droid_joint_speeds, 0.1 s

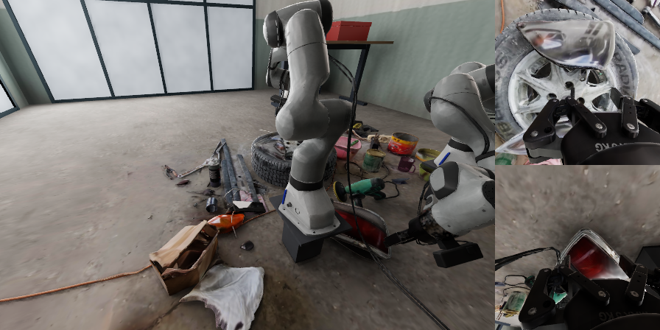R joints 88 69 40 -73 -59 105 150, -222 189 155, 38 -8 -92, 11 99 -3, 87. L joints 3 27 -27 -113 29 133 29, 576 231 310, 6 14 -99, 94 33 11, 67. Camera -492 829 740, 81 -28 -51, -33 -94 0

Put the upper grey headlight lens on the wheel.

[0.00, 0.00, 0.00, 0.00, 0.00, 0.00, 0.00, 0.00, 0.00, 0.06, 0.02, -0.01, 0.03, 0.05, -0.02, 0.00]
